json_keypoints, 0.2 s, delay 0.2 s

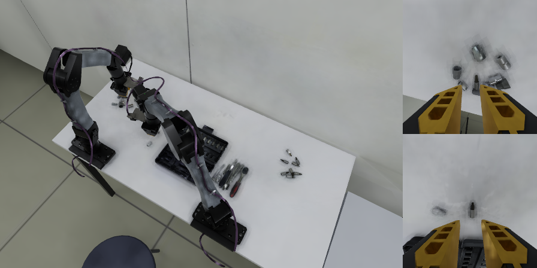R 202 124 48, 6 13 -99, 97 21 9, 31. L 306 365 48, 12 1 -99, -96 -26 -12, 24. Camera -239 -376 1035, 45 27 -85, 51 -86 0
{"right": {"points": [194.6, 108.7, 166.4, 177.4, 118.9, 45.3, 226.8, 129.6, 49.9]}, "left": {"points": [291.7, 363.5, 167.0, 284.6, 359.5, 45.3, 327.2, 371.1, 50.5]}}

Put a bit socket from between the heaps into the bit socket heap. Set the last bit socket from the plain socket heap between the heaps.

{"right": {"points": [199.1, 111.7, 164.4, 185.0, 125.0, 43.3, 235.1, 135.4, 49.5]}, "left": {"points": [293.6, 363.8, 165.1, 285.9, 359.4, 43.4, 328.4, 371.0, 48.4]}}
